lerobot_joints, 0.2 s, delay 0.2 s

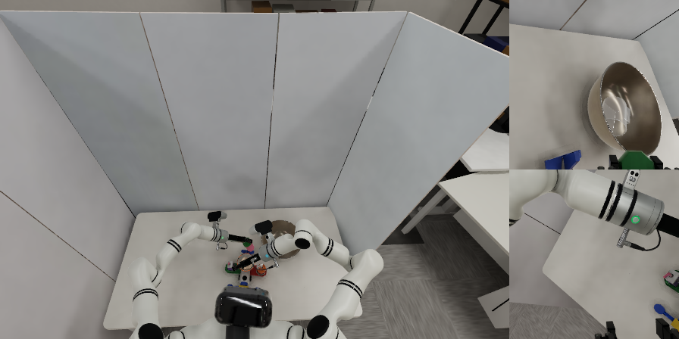R joints 54 68 -109 -109 104 70 36, 273 -6 329, 1 65 -76, 52 -65 -55, 51. L joints -57 -97 115 57 86 57 -188, 439 -30 189, 15 -70 -70, -33 -70 63, 39. Camera -84 -34 1295, 66 -4 -75, -4 -100 1
{"right_j1.pos": 53.9, "right_j2.pos": 68.2, "right_j3.pos": -108.7, "right_j4.pos": -109.1, "right_j5.pos": 103.6, "right_j6.pos": 70.4, "right_j7.pos": 36.4, "right_grip.pos": 85, "left_j1.pos": -57.1, "left_j2.pos": -96.5, "left_j3.pos": 115.4, "left_j4.pos": 56.9, "left_j5.pos": 86.4, "left_j6.pos": 57.1, "left_j7.pos": -187.8, "left_grip.pos": 66}

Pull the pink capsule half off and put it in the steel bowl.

{"right_j1.pos": 54.0, "right_j2.pos": 68.2, "right_j3.pos": -108.7, "right_j4.pos": -109.1, "right_j5.pos": 103.5, "right_j6.pos": 70.4, "right_j7.pos": 36.4, "right_grip.pos": 85, "left_j1.pos": -48.5, "left_j2.pos": -99.1, "left_j3.pos": 107.0, "left_j4.pos": 46.7, "left_j5.pos": 71.1, "left_j6.pos": 67.1, "left_j7.pos": -180.6, "left_grip.pos": 37}
